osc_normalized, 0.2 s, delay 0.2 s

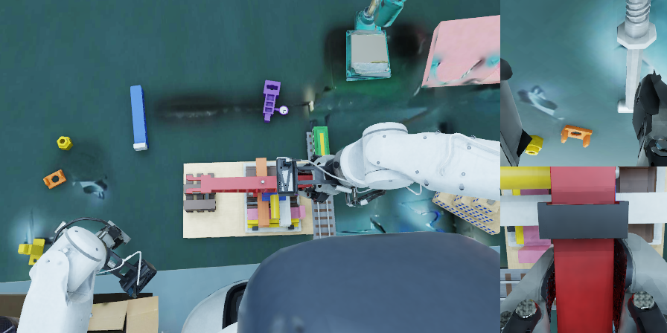R 367 -69 141, 3 51 -86, 100 -5 1, 28. L 273 358 83, 19 5 -98, -71 70 -10, 66. Camera 170 52 1050, 26 -2 -97, -7 -100 0

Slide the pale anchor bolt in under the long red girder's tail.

[0.000, 0.000, 0.000, 0.000, 0.000, 0.000, 1.00, -0.010, 0.086, -0.017, 0.033, 0.013, 0.055, -0.10]
